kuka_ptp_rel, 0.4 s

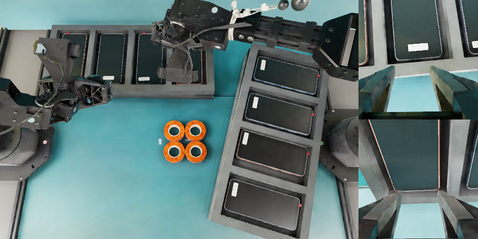R joints -21 32 -21 -19 76 -104, 255 -4 122, 33 -5 -94, 8 100 -2, 36. L joints 1 -18 51 51 61 -112, 140 231 137, 68 -10 -72, -10 -99 4, 35. Camera -136 5 694, 29 1 -96, 0 -100 -1

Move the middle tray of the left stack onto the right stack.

R: PTP_REL {A1 -1.44, A2 5.26, A3 -8.48, A4 0.54, A5 1.36, A6 -5.58}
R: GRIP(36.5)
L: PTP_REL {A1 -0.57, A2 -1.06, A3 2.40, A4 -0.67, A5 1.68, A6 -3.36}
L: GRIP(37.1)
